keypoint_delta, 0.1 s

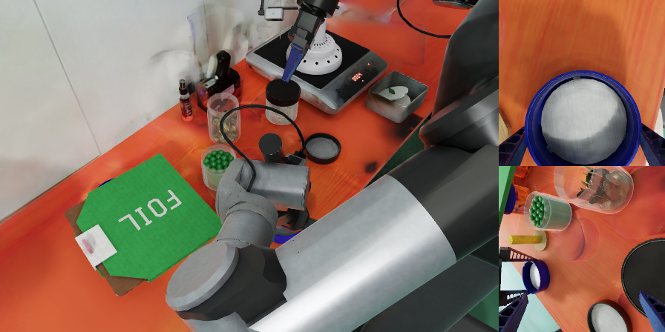R 86 608 778, -45 72 -53, 15 64 75, 103. L 71 748 468, 19 91 38, 90 0 -44, 97. Camera 772, 0 77 64, 100 0 0

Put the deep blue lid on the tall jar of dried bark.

R510500495459450509504494457 L500500500484500508516500492
